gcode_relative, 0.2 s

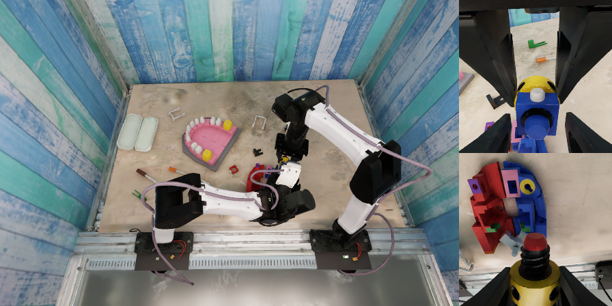R 233 -117 160, -19 11 -98, -25 -97 -6, 36. L 202 -110 153, 92 -22 -33, -26 -96 -8, 44. Camera -176 59 924, 50 1 -86, -1 -100 -2

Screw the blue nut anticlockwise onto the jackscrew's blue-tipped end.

T1 G91 G1 X1.4 Y0.6 Z0.0 A0.0 B0.0 C0.0 S0.0
T2 G91 G1 X-2.4 Y1.3 Z1.0 A0.0 B0.0 C0.0 S44.3
